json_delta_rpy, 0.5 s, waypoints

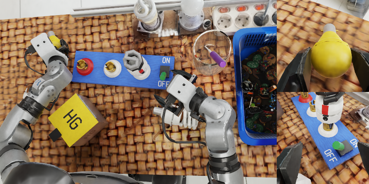R 279 -131 101, 47 76 -45, 85 -53 -1, 73. L 414 229 39, 70 43 -57, 51 -86 -2, 52. Camera 145 -202 853, 15 19 -97, 4 -98 -18

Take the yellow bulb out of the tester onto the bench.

{"right": {"position": {"x": 0.0, "y": 0.1, "z": 0.3}, "grip": 0.90}, "left": {"position": {"x": -1.0, "y": 1.7, "z": -10.1}, "rotation": {"roll": 0.2, "pitch": 0.0, "yaw": 0.4}, "grip": 0.51}}
